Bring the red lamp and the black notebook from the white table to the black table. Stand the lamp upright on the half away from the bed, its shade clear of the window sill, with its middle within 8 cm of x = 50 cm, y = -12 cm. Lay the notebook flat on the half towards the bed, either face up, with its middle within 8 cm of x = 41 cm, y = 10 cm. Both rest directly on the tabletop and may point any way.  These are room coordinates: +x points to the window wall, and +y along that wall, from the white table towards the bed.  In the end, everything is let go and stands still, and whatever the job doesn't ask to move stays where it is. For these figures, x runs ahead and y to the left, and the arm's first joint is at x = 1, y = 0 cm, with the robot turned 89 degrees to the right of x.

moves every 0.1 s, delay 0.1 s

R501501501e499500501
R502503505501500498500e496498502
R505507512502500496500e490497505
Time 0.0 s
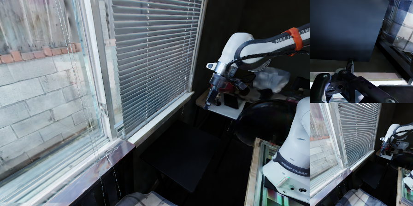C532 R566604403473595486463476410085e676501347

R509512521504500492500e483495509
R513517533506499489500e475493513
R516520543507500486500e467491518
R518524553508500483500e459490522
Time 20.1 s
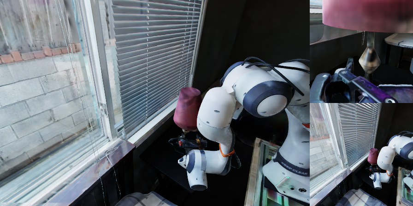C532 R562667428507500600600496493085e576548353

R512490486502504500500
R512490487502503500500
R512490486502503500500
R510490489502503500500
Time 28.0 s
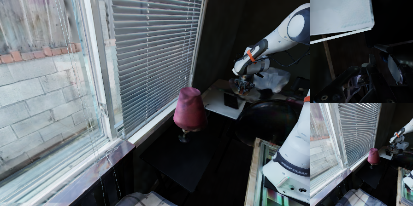C532 R668628500519597517568500427024e642506388

R523526540504506498500
R524528543505506498500
R522525537505505497500
R522528536505505496500
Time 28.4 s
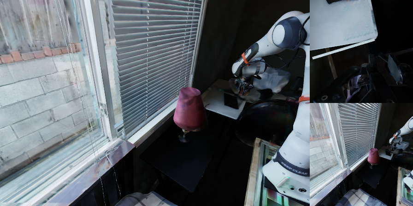C532 R674634509520596519564501423024e639512398

R522531536506505496500
R523534539507506496500
R520529534507506497500
R521531534507506496500
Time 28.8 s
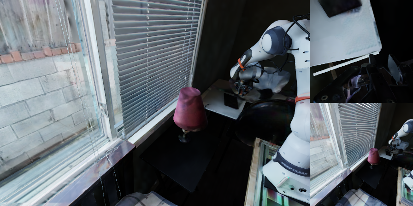C532 R680642516524595522560503420024e637519407

R521532535508507496500
R522534538508508496500
R518529533507507497500
R520531534508507497500
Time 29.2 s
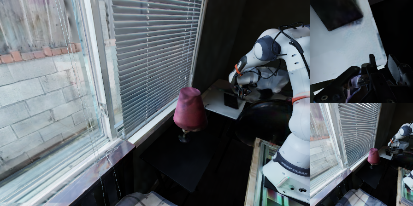C532 R685650523528593525557505418024e637527415

R520532536509507497500
R522535539509508496500
R519530534508507497500
R519532535508507497500
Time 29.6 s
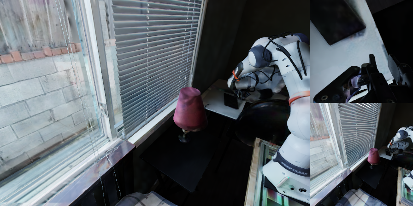C532 R691658530533590528552508415024e637537422

R520533537509507497500
R521534539509507496500
R518530535509506497500
R517528533508505497500
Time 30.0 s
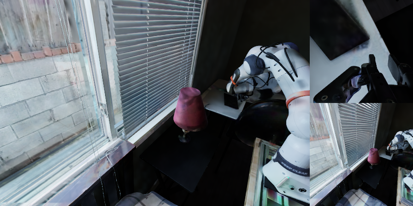C532 R697667537537588530547511412024e638548428

R515524530508504497500
R513520528507504497500
R512517526507504497500
R510514523506503497500
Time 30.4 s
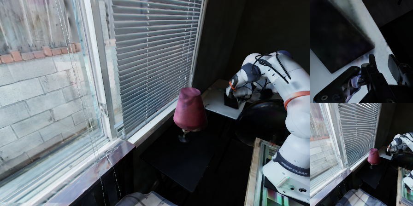C532 R701673543540586532544513411024e640558432

R508511521506503498500
R507509518505502498500
R507508517505502498500
R507508516505502498500
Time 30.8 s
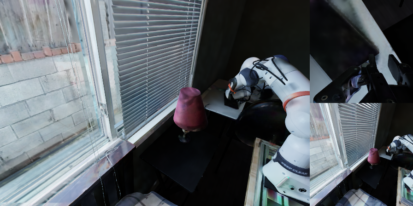C532 R703677546542584534542515411024e641563433

R507508515505502498500
R506507513504502498500
R504505511504502499500
R503503510503501499500
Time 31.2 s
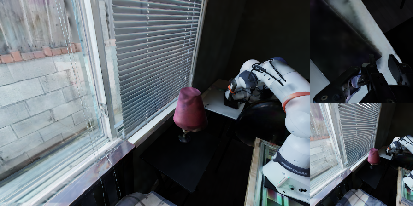C532 R704678548543583535541516410024e642567434

R502502509503501499500
R501501508503501499500
R501501507503501499500
R501502506
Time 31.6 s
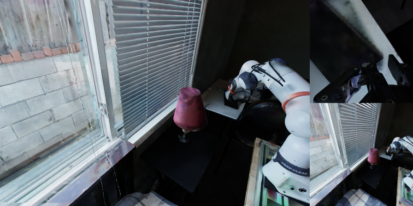C532 R705679549543583535541517410024e642568434

R500501504
R500501503
hold
hold
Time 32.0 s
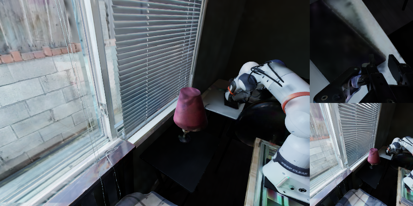C532 R705679550544582536541518410024e642570435

R499498499
R499498499
R499499498
R499499498
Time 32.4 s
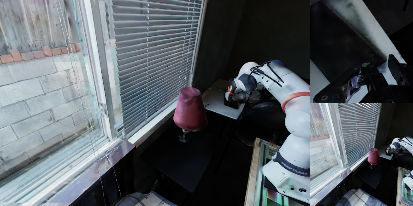C532 R705679551544582537541518411024e642570435

R499500498
R500500498
R500500498
R500500497
R500500497
R500500497
R500500498
R500499498
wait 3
R508508507498498499506
R518516515497497498506
R523522520496496498506
R526529526497496498500
R526534531498496498500
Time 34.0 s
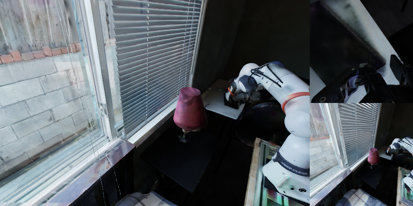C532 R708681552545582535541516410030e644574435

R519533528499496499500
R512531524499496499500
R505527518499497500500
R501522514
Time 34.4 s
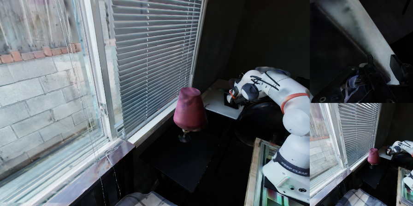C532 R714689556545582535543515411030e652585435

R500519511
R500517509
R500516507
R500516505
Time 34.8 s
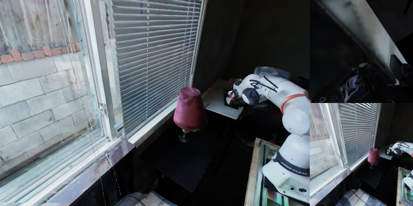C532 R713693558545582535544514411030e655591435

R497515503
R495514500
R489512497
R484513493499500501500
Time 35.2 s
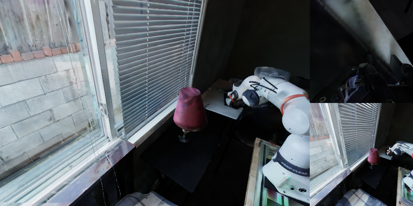C532 R713695558545582535543515411030e655593434

R477513489499501502500e491488502
R474513485e488483503
R473513483498501502500
R473513482497501503500
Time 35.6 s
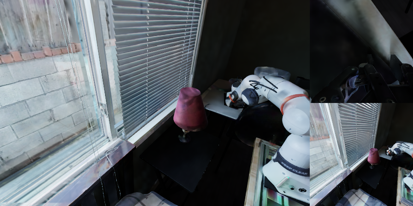C532 R710695558546581536543516411030e653591435

R474513482497501503500
R476513483497501503500
R479513483497500503500
R480513484497500503500
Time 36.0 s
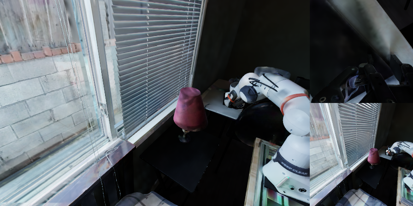C532 R706695555546582536541516410030e650587435

R481513484497500503500
R483513485497500502500
R485513487497500502500
R487513489497500502500
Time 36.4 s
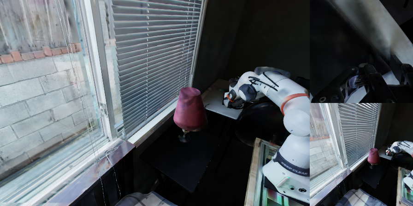C532 R704695554545582535541516410030e648585435

R489513490497500502500
R490513490497500502500
R491513490497500502500
R491513491497500502500
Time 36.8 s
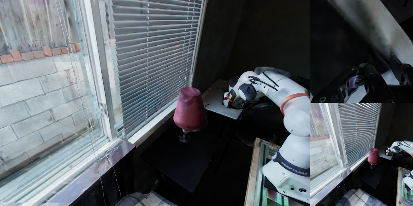C532 R703695553545582535541516410030e647584435

R491513491497500502500
R492513491497500501500
R492513491497500501500
R491518492495497501500
R490524493492494501500
R488529492492494501500
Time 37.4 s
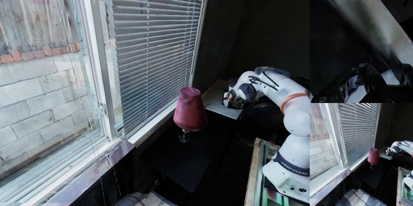C532 R703695553545582535541516410030e647584435

R487534491493495502500
R483537488494497503500
R480540485494497503500
R475540482494497503500
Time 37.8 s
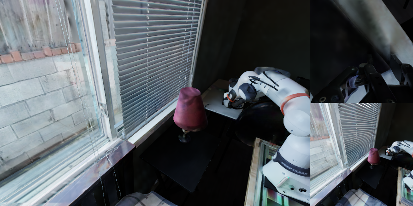C532 R703695553545582535543514411030e647584435

R470541478494497503500
R465540475494497503500
R460540471494497503500
R455541467494498503500
R500500500500500500500
R500500500
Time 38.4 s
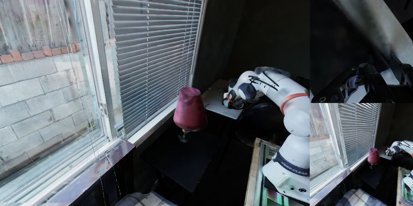C532 R701695553545581536544514412030e646584435

R506496501
R512496505
R512496505
R511496505
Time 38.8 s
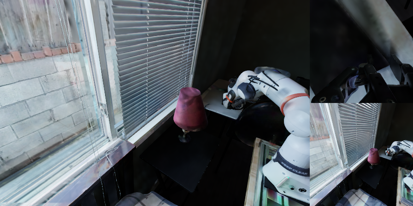C532 R701695552546581536544514412030e645583435

R509496506
R506496506
R505497506
R505497506
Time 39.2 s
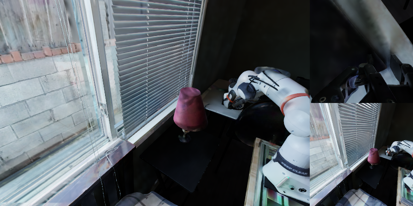C532 R702695552546581536544514411030e646583435

R505497506
R503498505
R501500504
R500502502
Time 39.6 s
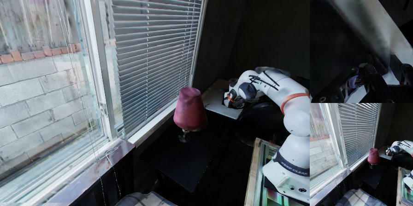C532 R704693553546582536543515411030e647583435

R499503500
R499503500
R499503500
R500502500
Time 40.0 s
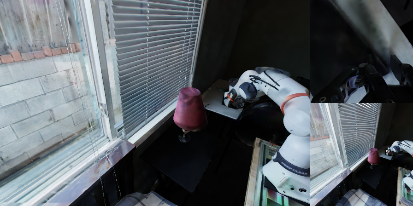C532 R703693554545582535544514411030e648583435

hold
hold
hold
hold
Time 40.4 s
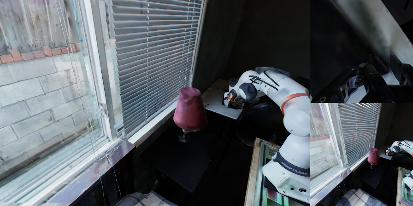C532 R703694554545582535544514411030e648584435

hold
R506494508499495496500
R511490515497490493500
R515491521498491493500
R516494525500494493500
R514501522501496495500
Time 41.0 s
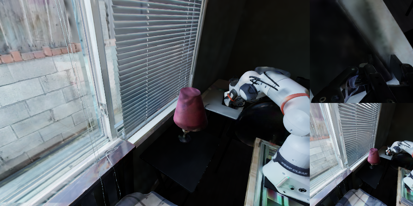C532 R705691557546581537550510414030e650586435

R509507518501497497500
R504511512
R502512508
R500512505
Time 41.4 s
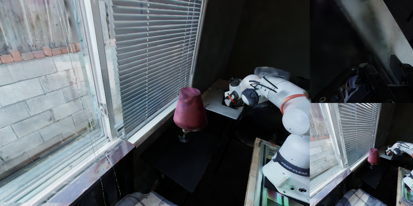C532 R708693561547579538552510415030e654592435

R498513503
R496514500
R493518497500501500500
R491522494e506512497
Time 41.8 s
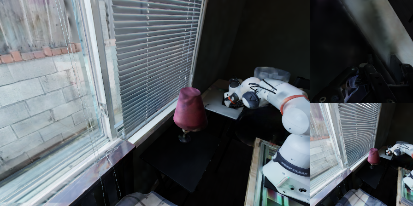C532 R708694562548579539554509416030e656596434

R488525492499502501500e504511497
R484527489499502503500
R479528485498503505500
R474528482498503506500
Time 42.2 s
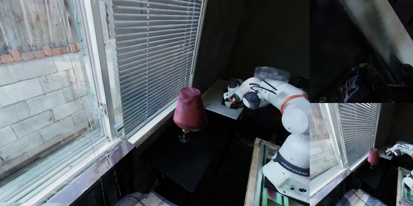C532 R708694563550577539554508416030e657597434

R469528479497503506500
R463528475497503506500
R458528472496502507500
R460528472496502506500
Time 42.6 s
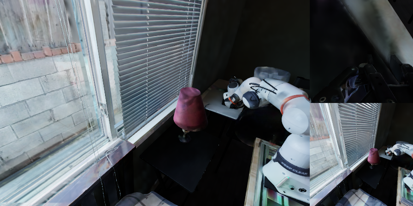C532 R707694563549578539552510415030e656596434

R500500500500500500500
R500500500
hold
hold
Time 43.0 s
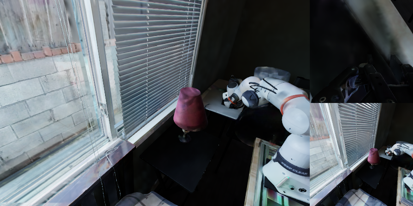C532 R705694562549578539552510415030e655595434

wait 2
R497505498
R495511497499501501500
R492517496
R489521494
R485525492499501502500
R481528488499501503500
R477528485499501504500
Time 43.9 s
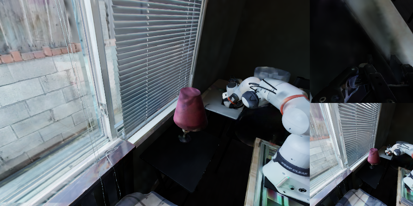C532 R705694563550578539552509415030e655596434

R473529483499502504500
R469529481499502504500
R465528478498502505500e482487503
R462527476498502505500e479482503
R460525473497502506500
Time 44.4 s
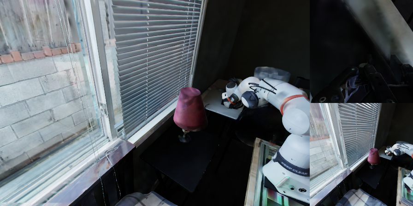C532 R704694563551577539551509415030e654595434

R458525472497501507500
R457525471496501507500
R458525470496501507500
R459524469496502507500
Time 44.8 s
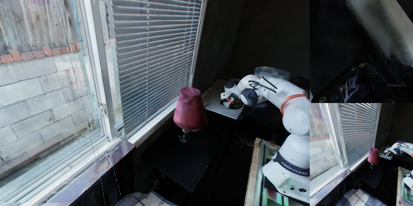C532 R700694561550577539551510414030e652592435

R461524469496502507500
R461522468496502507500
R461522468496502506500
R462521467496502506500
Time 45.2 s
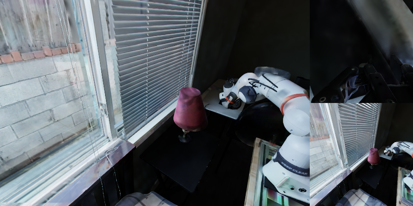C532 R696694559549579538550510414030e649588435

R461520467496502506500
R462519466496502506500
R464518467496502506500
R463519465496502506500e481475499
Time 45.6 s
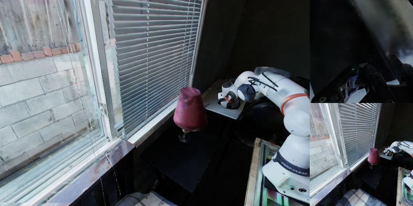C532 R692694558548579537549510414030e646586435

R462518465496502506500
R462519465496502507500e480474499
R460519463495502507500e480473499
R462519465495502507500
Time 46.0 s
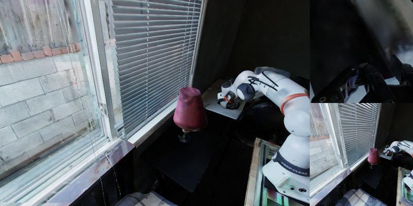C532 R690695557548580537549511413030e645584435

R467519468496502506500e484479498
R469518468496502506500
R472519470496501505500
R476520473496501505500
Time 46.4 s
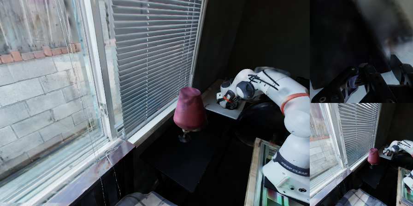C532 R687695555547581536548511413030e643582435

R500500500500500500500
R500500500
hold
hold
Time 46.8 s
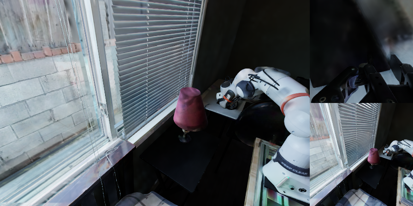C532 R687694555547581536548511413030e643581435

hold
R499501499
R499501499
R499501499
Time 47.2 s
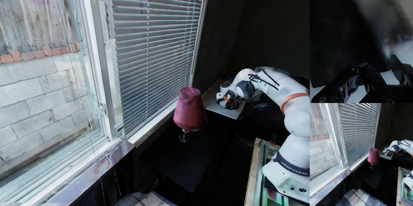C532 R687694555547581536549510413030e643581435

hold
hold
hold
hold
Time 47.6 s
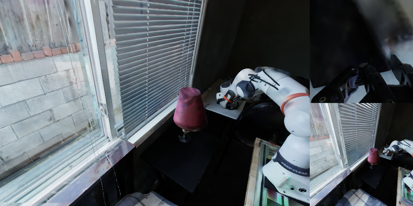C532 R687695555547581536548511413030e643581435

hold
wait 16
R495490502499496498526
R492480505499492495526
R488481512499486492523
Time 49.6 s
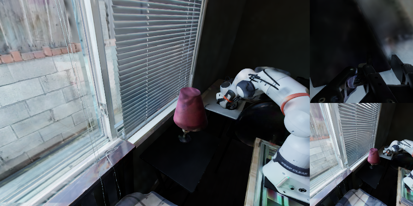C532 R686695555547581536549510414037e643581435

R488482517499481489514
R488486520499478487506
R490489523500477486500
R490492526501476485500
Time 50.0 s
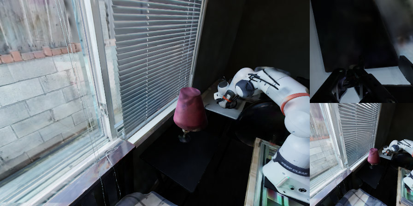C532 R681692558547578541562504422056e641581435

R490494529502475485500
R488497532502474484500
R486497533502473484500
R485497533502474485500
